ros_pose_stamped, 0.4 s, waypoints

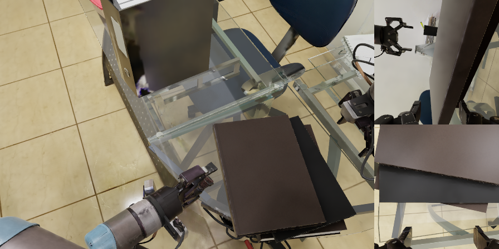R 408 -510 173, 0 0 -100, 100 -8 0, 87. L 477 -172 107, 26 -95 -18, -12 15 -98, 58. Camera 204 -3 871, 48 -19 -86, -38 -92 -1
right_pose: {position: {x: 0.4084, y: -0.5104, z: 0.1730}, orientation: {x: -0.735, y: -0.678, z: -0.001, w: 0.001}}
right_gripper: {position: 0.0872}
left_pose: {position: {x: 0.4775, y: -0.1721, z: 0.1073}, orientation: {x: -0.130, y: 0.756, z: -0.638, w: 0.064}}
left_gripper: {position: 0.0575}

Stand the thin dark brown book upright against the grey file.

right_pose: {position: {x: 0.4081, y: -0.5103, z: 0.1730}, orientation: {x: -0.735, y: -0.678, z: -0.001, w: 0.001}}
right_gripper: {position: 0.0874}
left_pose: {position: {x: 0.4617, y: -0.1666, z: 0.0866}, orientation: {x: -0.072, y: 0.730, z: -0.672, w: 0.098}}
